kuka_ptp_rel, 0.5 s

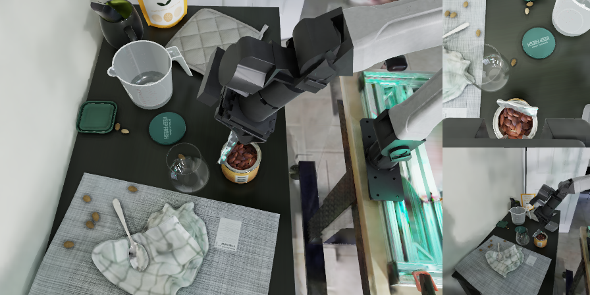R joints 7 81 62 -44 6 14, 303 31 139, 48 -5 -88, -15 -99 -2, 19. Camera 325 349 703, 4 -46 -89, -100 -8 0

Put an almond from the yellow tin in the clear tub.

PTP_REL {A1 -0.20, A2 4.24, A3 0.53, A4 0.05, A5 -0.42, A6 1.30}
